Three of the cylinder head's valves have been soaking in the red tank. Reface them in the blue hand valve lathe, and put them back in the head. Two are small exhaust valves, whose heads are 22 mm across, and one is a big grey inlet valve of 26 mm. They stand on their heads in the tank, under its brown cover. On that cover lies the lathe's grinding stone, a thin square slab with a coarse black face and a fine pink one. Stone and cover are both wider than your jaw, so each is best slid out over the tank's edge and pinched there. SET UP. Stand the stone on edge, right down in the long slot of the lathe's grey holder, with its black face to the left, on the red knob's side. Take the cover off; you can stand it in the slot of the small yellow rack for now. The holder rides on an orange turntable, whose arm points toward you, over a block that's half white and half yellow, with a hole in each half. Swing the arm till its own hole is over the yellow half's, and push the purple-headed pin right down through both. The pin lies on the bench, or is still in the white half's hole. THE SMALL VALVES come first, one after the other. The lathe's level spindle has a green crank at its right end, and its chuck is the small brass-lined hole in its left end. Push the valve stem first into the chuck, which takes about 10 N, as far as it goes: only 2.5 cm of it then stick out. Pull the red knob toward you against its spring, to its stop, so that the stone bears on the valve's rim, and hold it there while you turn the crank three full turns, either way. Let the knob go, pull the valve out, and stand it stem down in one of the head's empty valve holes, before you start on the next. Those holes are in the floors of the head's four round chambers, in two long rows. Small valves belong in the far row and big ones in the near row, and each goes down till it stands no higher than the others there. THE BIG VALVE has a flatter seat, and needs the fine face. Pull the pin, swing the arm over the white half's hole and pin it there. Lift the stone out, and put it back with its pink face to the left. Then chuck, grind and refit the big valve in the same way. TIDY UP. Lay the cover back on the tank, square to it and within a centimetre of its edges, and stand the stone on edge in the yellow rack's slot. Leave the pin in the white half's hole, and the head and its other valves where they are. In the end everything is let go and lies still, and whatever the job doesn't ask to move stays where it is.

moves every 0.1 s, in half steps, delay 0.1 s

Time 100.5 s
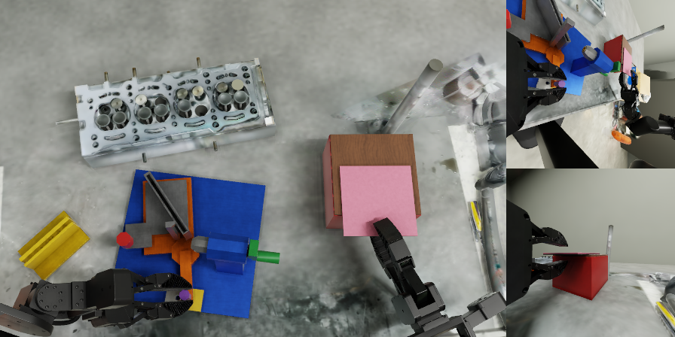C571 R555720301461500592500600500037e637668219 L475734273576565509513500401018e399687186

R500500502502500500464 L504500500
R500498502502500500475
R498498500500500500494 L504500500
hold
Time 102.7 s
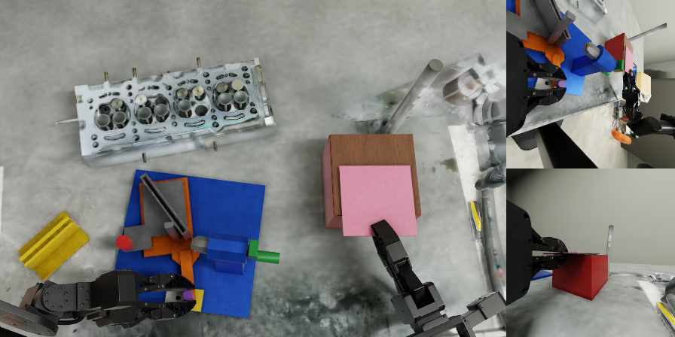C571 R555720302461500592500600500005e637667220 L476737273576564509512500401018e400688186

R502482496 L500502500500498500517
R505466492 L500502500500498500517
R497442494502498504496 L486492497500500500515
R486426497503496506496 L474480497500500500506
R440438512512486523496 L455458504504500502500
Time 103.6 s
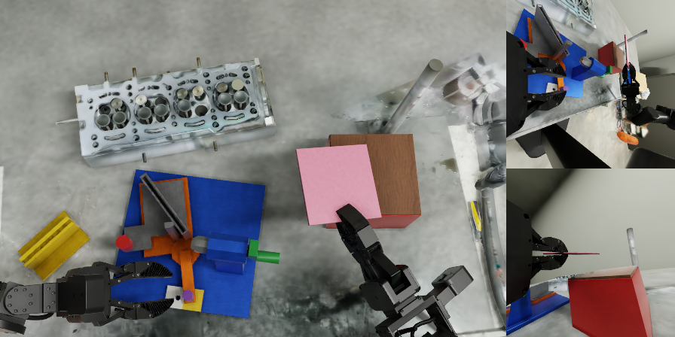C571 R532703306446485583472596499005e634673222 L469720279575564519503524403033e397684185

R389448529480464520496e478538518 L520398578571524515500
R393438527486464515496 L520396580573524515500
R393434525495462510496 L520398578571524515500
R413444523499468506496 L520398578571524515500
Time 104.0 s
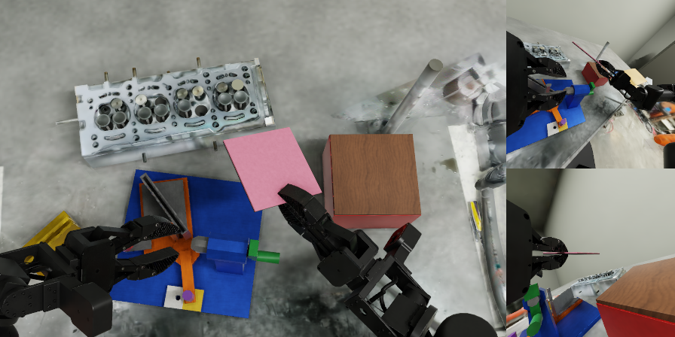C571 R508693310426489566466591477005e630681227 L474699295573557538483569430033e394684195

R432452521504474504496 L520398578571524515500
R465474512502486502496 L517412570561520514500
R491490509 L514424560553518511500
R500500502e497508494 L507456533529510507500
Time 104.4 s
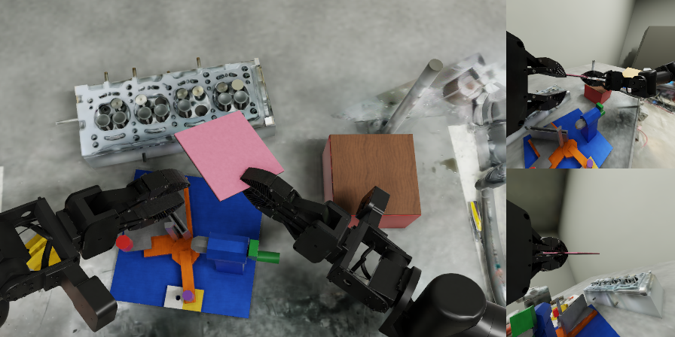C571 R499687312419487557467591474005e625685234 L478681309575543549467590471034e392683207

Re497506494 L499486512508502503500
hold
hold
hold
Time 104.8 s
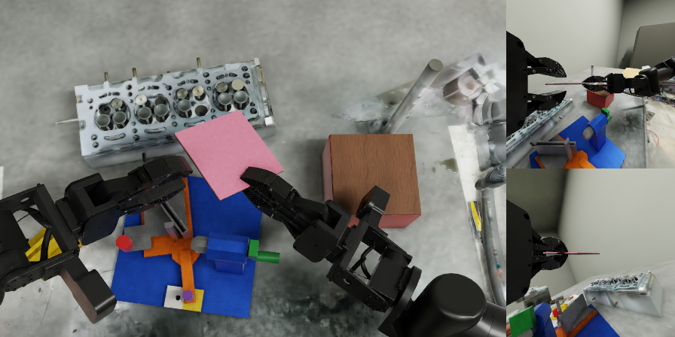C571 R499687312419487557467591474005e625686233 L478679310576543550466590475034e392683212

hold
L515510516500496500500
L533520528
L544518525498498498500
L538516524
L526512517
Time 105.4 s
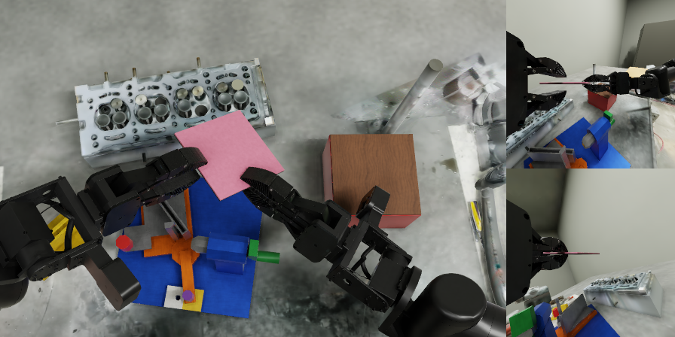C571 R499687312419487557467591474005e625686233 L485683316574543552466590473034e395686216

L517508510
L508502505
hold
L500500502500498500466
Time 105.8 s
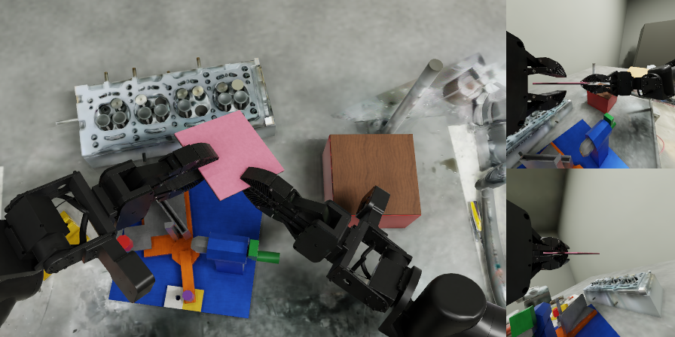C571 R499687312419487557467591474005e625686233 L487684317574543551466590473034e396688218

L500500502500498500466
L502498498500500500476
L502500498500500500495
hold
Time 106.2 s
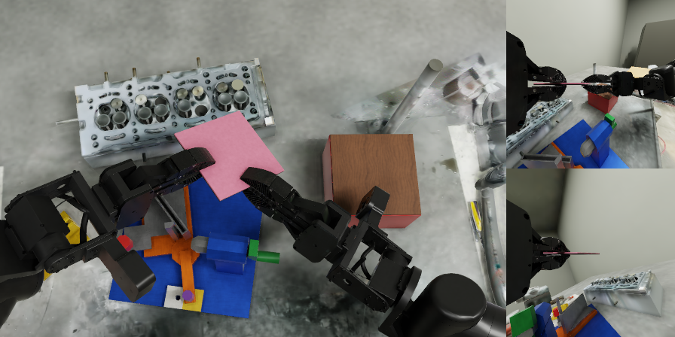C571 R499687312419487557467591474005e625686233 L487684318574543552466590473005e396688218

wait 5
R500500500502500500526
R500500500502500500526
R500502500500500500521
R500502500498500500508
hold
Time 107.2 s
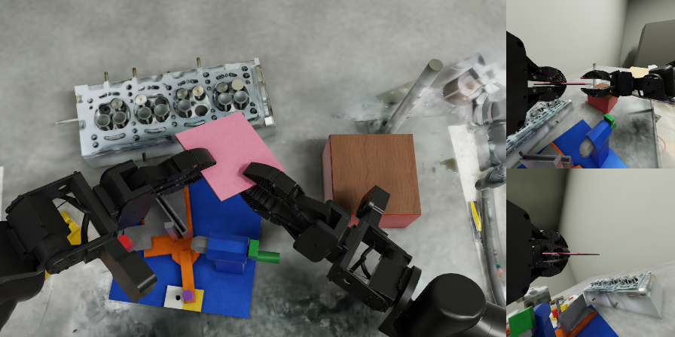C571 R499687312419487557467591474029e625685233 L487684317574543552466590473005e396688218

hold
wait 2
R517504490
R532506477
R546510483502496484500
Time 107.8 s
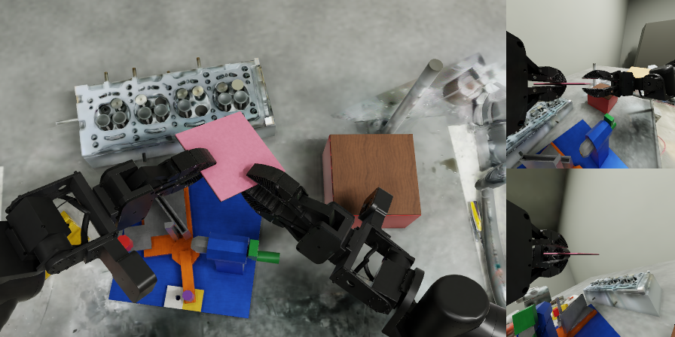C571 R502687311419486557466591474029e628680233 L487684317574543552466590473005e396687219

R551512493501494468500
R552508527503492446540 L479498492490502519496
R545508549503488430540 L459494484480504540496
R549494571507490426532 L451484491474504554496
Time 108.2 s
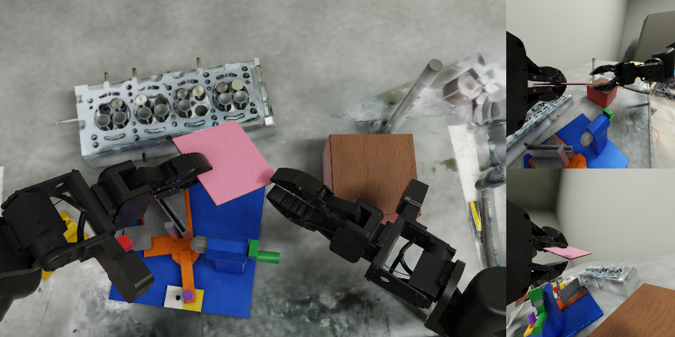C571 R512693314416519551504596472058e636666236 L482685315567558546454582466005e395683225

R548492577507492428514 L451486491468506561496
R552496582507494428505e475530550 L458490502463504563496
R552496586507492430500e459548570 L467494511464502561496
R554494580509490433500 L463498504468494561496e520388605
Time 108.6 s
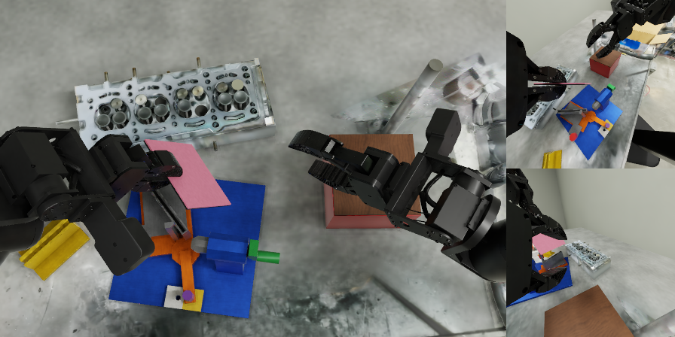C571 R524696328436561546557578475071e633663246 L472686313533592522423539449005e396668245

R561496575511488431500 L454498497471486565496e493324574
R568502561513484431500 L450516493478488554496
R573502554515482431500 L460534496486490539496e506412525
R584506545519484432500 L478548498494494519496
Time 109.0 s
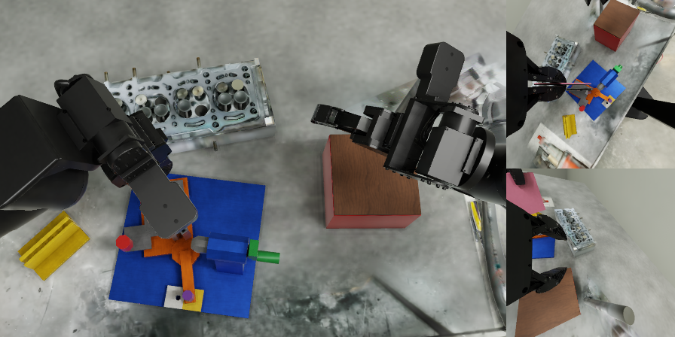C571 R539698340470583547591539489071e625664259 L464690312497600507420502440005e398649257

R588508539523484432500 L492552501499498506496
R574508526517488447500 L496542500
R551506515512490465500 L498528498e494478495
R527504507506496482500 L500512500e494472497
